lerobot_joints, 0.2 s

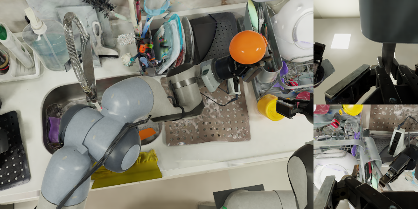R joints -8 -80 -15 -162 -7 117 -12, 283 -401 413, 56 0 -83, 2 100 1, 88. L joints -29 52 -20 -87 -128 85 158, 439 -384 368, -13 -74 66, 99 -10 8, 17. Camera 68 14 1203, 31 -5 -95, -15 -99 0
{"right_j1.pos": -8.1, "right_j2.pos": -79.6, "right_j3.pos": -14.9, "right_j4.pos": -162.3, "right_j5.pos": -6.8, "right_j6.pos": 116.8, "right_j7.pos": -12.5, "right_grip.pos": 100, "left_j1.pos": -29.5, "left_j2.pos": 51.8, "left_j3.pos": -19.6, "left_j4.pos": -87.3, "left_j5.pos": -128.2, "left_j6.pos": 84.9, "left_j7.pos": 157.9, "left_grip.pos": 19}

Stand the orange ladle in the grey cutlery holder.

{"right_j1.pos": -8.1, "right_j2.pos": -79.6, "right_j3.pos": -14.9, "right_j4.pos": -162.3, "right_j5.pos": -6.8, "right_j6.pos": 116.8, "right_j7.pos": -12.5, "right_grip.pos": 100, "left_j1.pos": -29.6, "left_j2.pos": 52.0, "left_j3.pos": -19.6, "left_j4.pos": -87.2, "left_j5.pos": -128.2, "left_j6.pos": 84.9, "left_j7.pos": 157.8, "left_grip.pos": 0}
